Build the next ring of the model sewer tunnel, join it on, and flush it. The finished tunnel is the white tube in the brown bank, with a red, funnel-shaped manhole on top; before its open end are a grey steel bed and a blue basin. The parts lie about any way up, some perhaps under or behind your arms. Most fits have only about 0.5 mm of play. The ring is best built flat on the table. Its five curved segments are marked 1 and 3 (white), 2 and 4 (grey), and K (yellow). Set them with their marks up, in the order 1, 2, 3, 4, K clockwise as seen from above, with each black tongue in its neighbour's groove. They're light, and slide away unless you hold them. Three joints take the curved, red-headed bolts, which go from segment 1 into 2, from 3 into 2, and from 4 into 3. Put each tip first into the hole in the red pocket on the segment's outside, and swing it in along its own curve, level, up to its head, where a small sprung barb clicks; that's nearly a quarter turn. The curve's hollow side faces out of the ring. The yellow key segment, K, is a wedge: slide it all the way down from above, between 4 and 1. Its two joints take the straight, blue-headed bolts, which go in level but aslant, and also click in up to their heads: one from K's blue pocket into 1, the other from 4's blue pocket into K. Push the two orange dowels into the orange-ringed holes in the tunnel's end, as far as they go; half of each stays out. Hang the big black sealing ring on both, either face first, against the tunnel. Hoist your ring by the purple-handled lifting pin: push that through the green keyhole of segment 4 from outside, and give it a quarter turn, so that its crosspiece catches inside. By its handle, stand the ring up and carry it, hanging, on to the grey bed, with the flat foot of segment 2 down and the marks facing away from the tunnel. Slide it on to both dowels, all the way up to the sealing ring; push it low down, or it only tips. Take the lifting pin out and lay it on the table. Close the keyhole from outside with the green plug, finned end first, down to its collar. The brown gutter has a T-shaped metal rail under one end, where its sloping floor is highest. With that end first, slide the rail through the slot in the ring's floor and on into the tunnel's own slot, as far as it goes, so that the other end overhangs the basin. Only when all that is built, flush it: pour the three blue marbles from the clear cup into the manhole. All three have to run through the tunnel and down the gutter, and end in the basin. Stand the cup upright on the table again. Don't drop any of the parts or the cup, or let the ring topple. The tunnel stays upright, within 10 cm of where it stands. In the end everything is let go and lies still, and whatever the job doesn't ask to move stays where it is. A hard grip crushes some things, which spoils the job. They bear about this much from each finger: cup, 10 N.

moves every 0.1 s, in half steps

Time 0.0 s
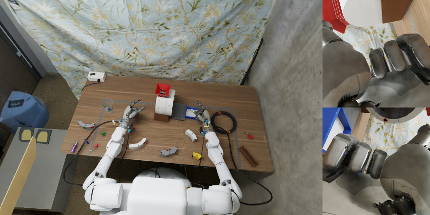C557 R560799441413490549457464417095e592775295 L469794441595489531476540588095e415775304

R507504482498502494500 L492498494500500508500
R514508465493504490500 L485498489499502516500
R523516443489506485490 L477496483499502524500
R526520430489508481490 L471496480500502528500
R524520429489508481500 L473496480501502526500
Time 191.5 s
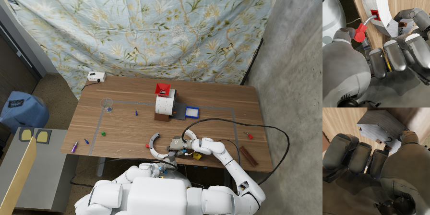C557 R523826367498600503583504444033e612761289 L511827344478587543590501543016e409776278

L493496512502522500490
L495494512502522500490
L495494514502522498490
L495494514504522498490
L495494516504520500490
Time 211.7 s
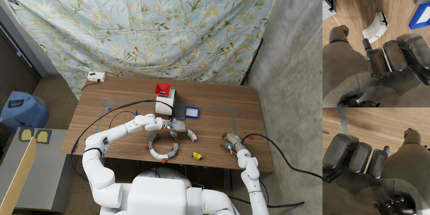C557 R611818383478597512460503408045e612756248 L537812391514599498586489550036e417745346

R561496517500526504500 L524500527490476499500
R561494519500526504496e501506514 L524502527490478499505
R569494518498530506500e501508518 L528502530488474497505
R559496517498524504500 L524500529490478499500
R557494519500524504500 L524502527490478499500
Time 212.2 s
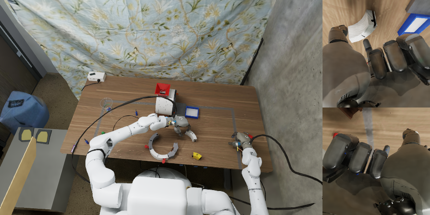C557 R626818386478596516440499420041e611758252 L543812399517598492574492567040e422749345

R565496518500530506500 L528500532488474497500
R557496517500526504500 L524502527490478499500
R555496519500524506500 L524502527490478499500
R565496518500528506500 L526502533488474497500
R559496517500526504500 L524502527488478499500
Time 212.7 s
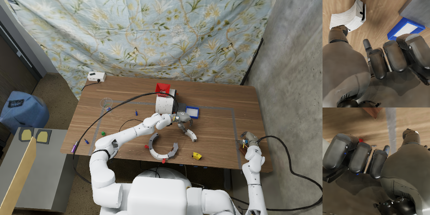C557 R641818389478595520423496436041e610762258 L549811407522597487558498582040e428752345

R557494519500526504500 L513502511494490500500
R565496520500530506500 L504500502e506508496
R557494519500524504500 Le502508494
R555494521500524504500
R559496519500526506500
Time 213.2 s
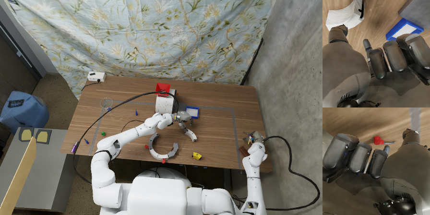C557 R655819392479595524411491455041e610764267 L550811408522597486555499583040e430753345

R557492519500524504500
R533490514500514502500
R527492513500512502496
R531494510500512502500
R533494510500512502500
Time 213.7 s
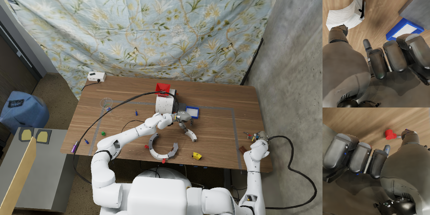C557 R664819394479594526406488467036e610764275 L550811407522597486555499583040e430753345

R527492511500510500500
R523492509502508500500
R519494509502508500500
R518494507500508502500
R516496507500506502500e507492516
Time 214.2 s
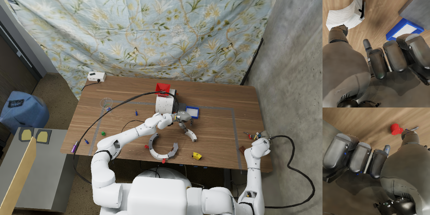C557 R668819395480594527404487474036e611764279 L550811407522597486555499583040e430753345

R516494507500506500500
R514494505
R508492506
R506492504
R504494502
R504494502
R504494502
R504494502
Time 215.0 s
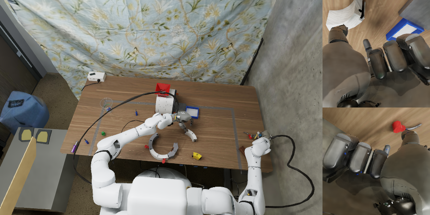C557 R670819395480594527404487476036e611763280 L550811407522597486555499583040e430753345

R504496502
hold
hold
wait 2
R498512502 L502514500
R496522504 L504526498
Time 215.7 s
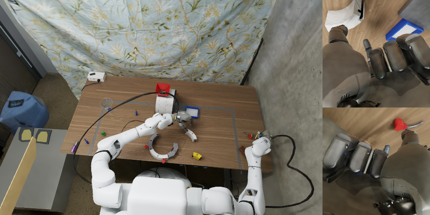C557 R671819396482594528404488476036e611763281 L550813408522597487555499583040e431753345

R490538507 L506540494
R488544509 L506544492
R488542507 L504542492
R490526505 L502526494
R490522505500498502500 L504520494
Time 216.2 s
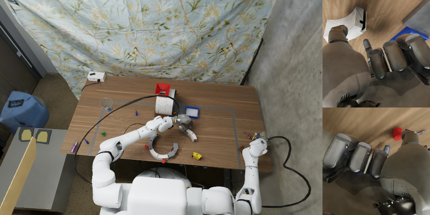C557 R669827397481594527404488476036e609766282 L551820407522597487555499583040e433755344

R492520504 L504518496
R492522502 L504520496
R490520503 L502520496
R490514503 L502514496
R492514502 L502514496
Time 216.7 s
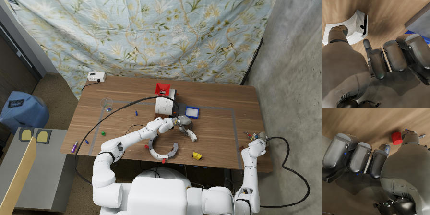C557 R669830397481594527404488476036e608767283 L552824407522597487555499583040e435756343

R492516504 L504514496
R492518504 L502514496
R492512502 L502510496
R494506500 L500506498
R494506500
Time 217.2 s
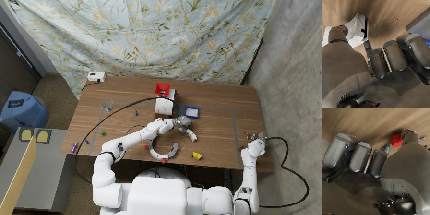C557 R669832398481594528404488476036e607767284 L552826407522597486555499583040e435757343

R494506500
R494506500
R494504500
R494504500
R494504500
R494504500
R496504500
R496504500
R496504500
R496504500
R496504500
R496504500
R496504500498500502466 L500500500500500500460
R496504498498500502466 L500500500500500500460
R498502498500500500488 L500500500500500500483
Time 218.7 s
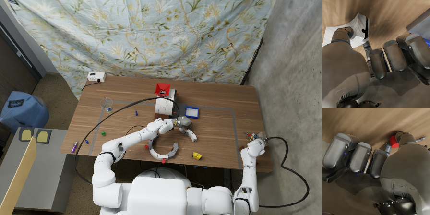C557 R668832398481594527404487475016e607767284 L552826406522597486555499583021e435757343

R500500498500500500488 L500498500500500500483
R500500498500500500488 L500498500500500500483
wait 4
R500488498 L500488500
R500478498 L500476500
R492462498500498498490 L480458497
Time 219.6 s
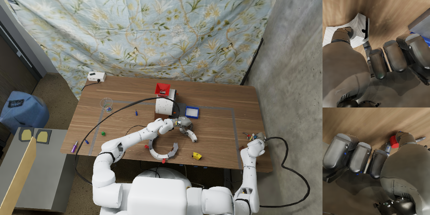C557 R666831397479594527404486475016e607767283 L552824405521597486556500583021e433757342

R484448499502496498490 L460444498
R464458500504490498490 L440450499
R450474501506486498490 L432462496502496498490
R438488498504486498490 L427470492
R460494498504492500490 L454484493
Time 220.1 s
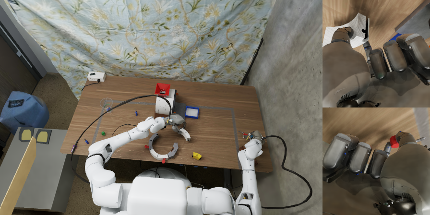C557 R655824397477593527407487467016e608767276 L538815403522597487554499584021e418754339

R458494498504490500490 L456482494
R446492499504488500490 L445476489
R430490502506484500490 L427472492
R456494500504490498490 L454482499
R456494498504490498490 L460484496500498500490
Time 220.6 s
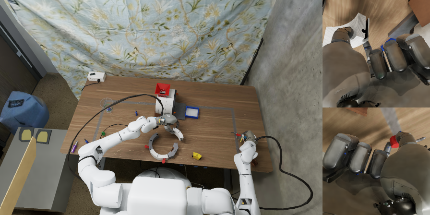C557 R643824396474593527410487458016e606768270 L526810401522597487554499584021e408751335

R442490501504488500490 L451482491
R428492502504484500490 L437482492502498500490
R426494500504484500490 L458500498
R426494498506484500490 L480518497
R428492500506484500490 L492528496
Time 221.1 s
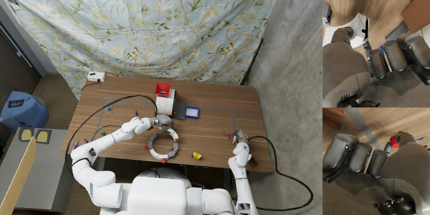C557 R626822396469591527417488446016e604769265 L517810400523597488554498584021e401749331

R428494500506484498490e501496480 L492520498
R426492500506484498490e501494482 L496510500
R424494498504484500490
R426492500504484500490
R426492502506484500490
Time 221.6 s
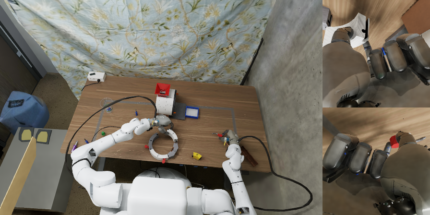C557 R607821396466590526424489436016e603769260 L516812400523597487553499584021e401749331

R426492502506484500490
R424492500506484500490
R424492500506482500490
R424492500506482500490
R428492500504484500490
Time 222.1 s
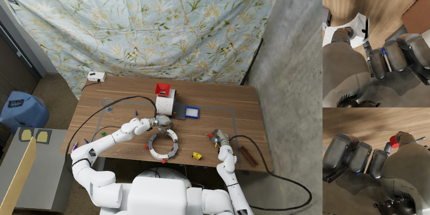C557 R589821395461589524434491425016e602770258 L516812400523597487553499585021e401749331

R426490502506484500490
R426490504506484500490
R424490502506484500490
R424490502506484500490
R430486506508484498490
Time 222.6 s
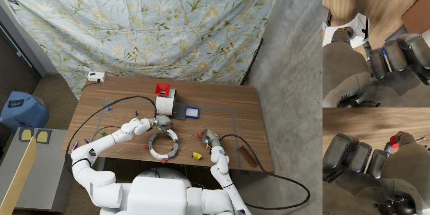C557 R571820394458588521445493417016e601770258 L516812400523597487553499584021e401749331

R456488506506490498490
R464490506504492500490
R466490506504492500490
R466488506506492498490
R472488508506494498490
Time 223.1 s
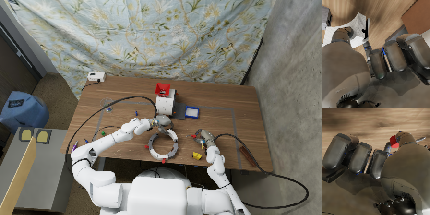C557 R562820394456588520450494414016e600771259 L516812400523597487553499584021e401749331

R476488507504494500490e509496510
R480490507504496500490e509496510
R486490509504496498490
R486490507
R486490507504496498490
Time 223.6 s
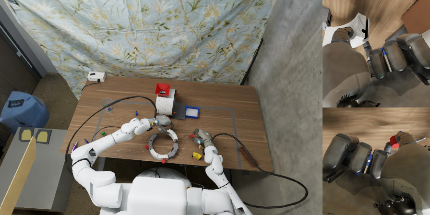C557 R557819394455587519453495412016e601771260 L516812400523597487553499584021e401749331

R486490507
R492492506
R498490508
R502492508
R502490508
R502492508
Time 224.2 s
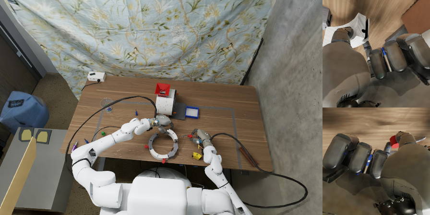C557 R556819394455588519454496411016e601771261 L516812400523597487553499584021e401749331

R502492508
R502494506
R500496502
hold
hold
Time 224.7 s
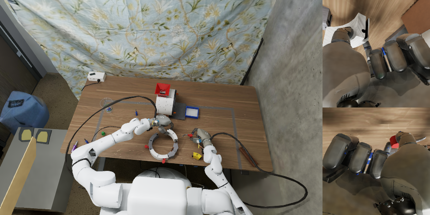C557 R556818394456588520454497411016e601771261 L516812400523597487553498584021e401749331

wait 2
L500504500
L500508500
L500514498
L500516498
L500518496
L500518496
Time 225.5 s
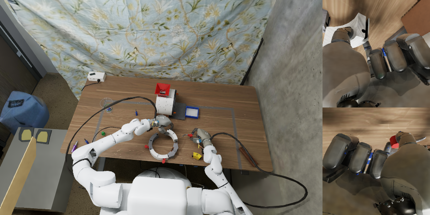C557 R556818394456588520454497411016e601771261 L516814400523597488553498584021e402750331

L500518496
L500518496
L500522496
L500528496
L500532496
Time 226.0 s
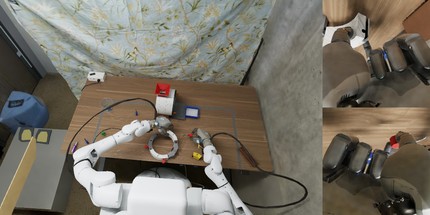C557 R556818394456588520454497411016e601771261 L516819400523597488554498584021e403752330

L500530496
L500522496
L500518496
L500518496
L500518496
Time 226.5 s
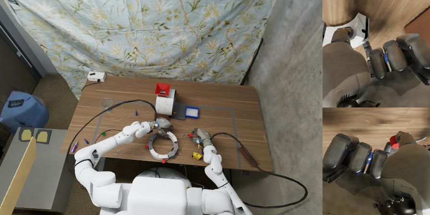C557 R556818394456588520454497411016e601771261 L516823400523597488553498584021e404753330

L500518496
L500518496
L500514494
L500512492
L500508494
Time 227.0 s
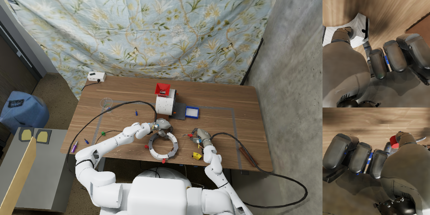C557 R556818394456588520454497411016e601771261 L516826400523597488554498584021e405754330

L500506496
L500504496
L500502496
L500502496
hold
hold
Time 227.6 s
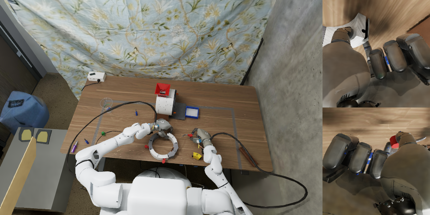C557 R556818394456588520454497411016e601771261 L517826399523597487554498584021e405754330

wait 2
R496504500
R490508501
R478518499500500502490 L500500500498498500514
R468526500500502504490 L500500500498500500506
R462530496 L500498500500500500517
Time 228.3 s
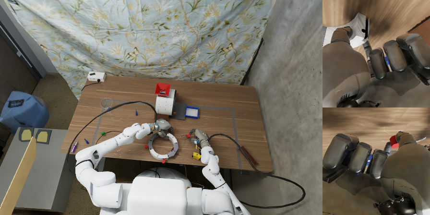C557 R552821394456587521453497412016e599773261 L517826399523596487553499585025e405754330

R462530496500502504490 L498494502500500500512
R470526494 L496474504500500500510
R477524489 L492454506500500500505
R487514491 L494444508506504502506
R496508494 L498444504510510503505
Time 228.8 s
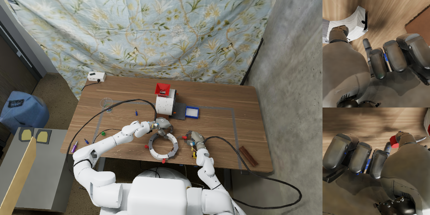C557 R547825393455586522453497412016e595775261 L516819398521597487555499583038e403751330

R498506496 L506466492517520509500
R500504498 L511484485521528511500
R500504498 L515496477521532511500
R500504498 L517500477521532513500
L517498479521530513500
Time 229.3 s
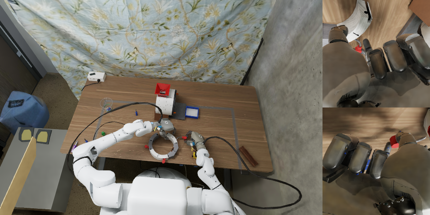C557 R546826393455586521453497412016e595775261 L518817394510600501574492566039e403748334

L519496479521530511500
L517496477521532511505
L519496475521532513505
L519496477521532513500
L521496475521532511500
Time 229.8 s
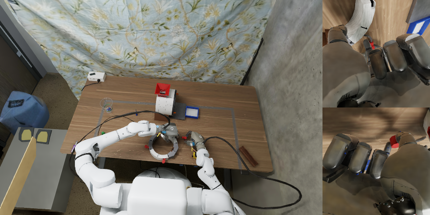C557 R546826393454586521453497412016e595775261 L521817389502599517589491544042e405746338

L519496477521532511500
L519496475521532511500
L519496477521532513500
L519496475521532513500
L519496477519528511505
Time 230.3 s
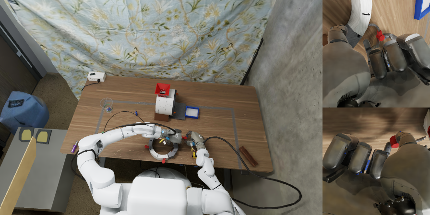C557 R546826393454586521453497412016e595775261 L525818383498593536599496515043e409743342

L515496481517524509505
L513496483514520507500
L507496490508512504500
L509496489506512504500
L508498492510514505500
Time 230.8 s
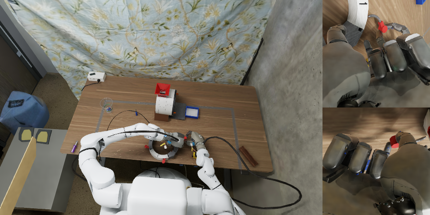C557 R546826393454586521453497412016e595775261 L526818380499589546600501500046e412742345

L511498487512518505500
L509498485508516506500
L508498492504508504500
L504496500
hold
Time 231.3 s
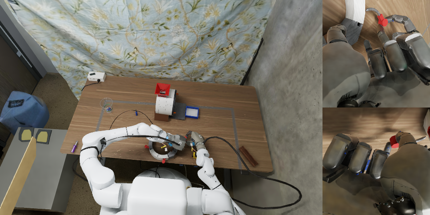C557 R546826393454586521453497412016e595775261 L528817378500587550600504492046e414741346

hold
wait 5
L502512502
L500522506500502500500
L500520504
L498520502
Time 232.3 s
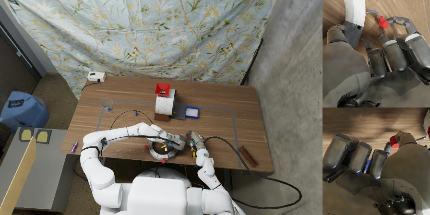C557 R546826393454586521453497412016e595775261 L528820379500586551600504492046e414741346

L500520502
L498522502
L498520502
L500514500
L500514500
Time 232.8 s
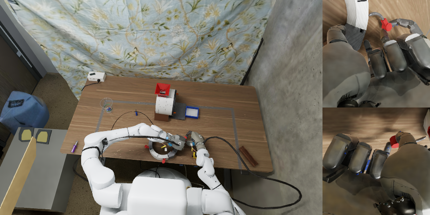C557 R546826393454586521453497412016e595775261 L528823380500586551600504492046e415742346

L500516502
L498518502
L500512500
L500506498
hold
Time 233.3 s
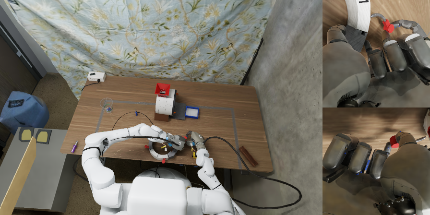C557 R546826393454586521453497412016e595775261 L528826381500586550600504492046e416743346

hold
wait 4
L500500500500502500460
L500500500500502500460
L498500500500500500477
L498500500500500500477
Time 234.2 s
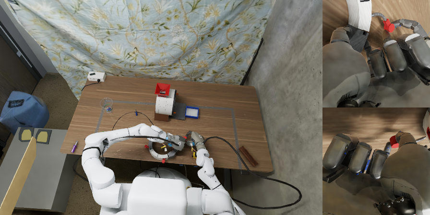C557 R546826393454586521453497412016e595775261 L528826380501586550600504491026e416743346

L500500500500500500477
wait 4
R498500500
R498500500500496502490
R496502500500492502490 L498500500500498498490
R500504500500490500490 L500500502500496496490
R498502498500494500490 L500500502500494496490
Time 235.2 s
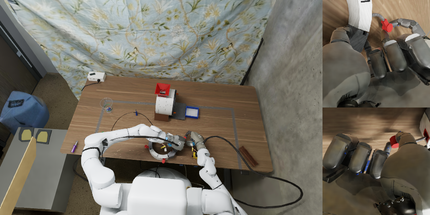C557 R545826393452586519457496410016e597774261 L528826381501586550600503493026e415743346

R498500496 L500500502500494498490
hold
hold
hold
hold
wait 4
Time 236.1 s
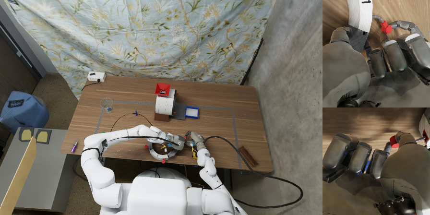C557 R545826392452586519457496410016e597774261 L528826381501586550600502495026e415744345

hold
R498500498
R496500496500502500490
R496500494
R494502494
R494500494
R492500492
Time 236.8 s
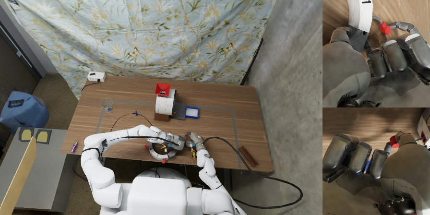C557 R545826391453586519457497410016e596774260 L528826381501586550600502495026e415744345

R494500494
R496500498
hold
hold
R496500498500496500490
R496500498500492500490
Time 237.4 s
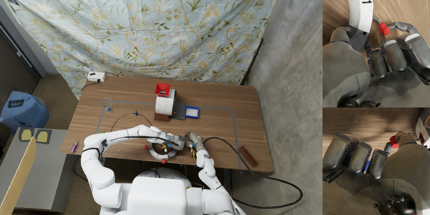C557 R544826391453586519457497410016e596774259 L528826381501587550600502495026e415744345

R494500500500486500490
R494500502498484500490
R498500506500482500490
R498500506500482500490
R498500504500482500490
